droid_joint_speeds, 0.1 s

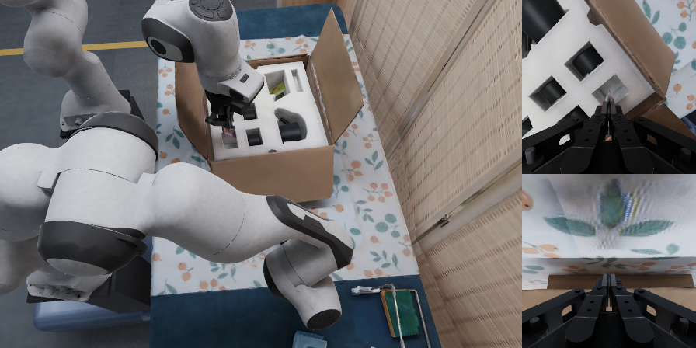R joints -9 37 -3 -112 61 110 -13, 545 -181 52, -6 83 -55, -100 -7 1, 1. L joints -4 -12 -26 -138 -6 127 -36, 400 13 248, 0 1 -100, -57 -82 0, 2. Camera 440 -503 971, 4 45 -89, 100 -8 0

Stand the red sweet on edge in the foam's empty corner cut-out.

[0.00, 0.00, 0.00, 0.00, 0.00, 0.00, 0.00, 1.00, 0.00, 0.00, 0.00, 0.00, 0.00, 0.00, 0.00, 1.00]
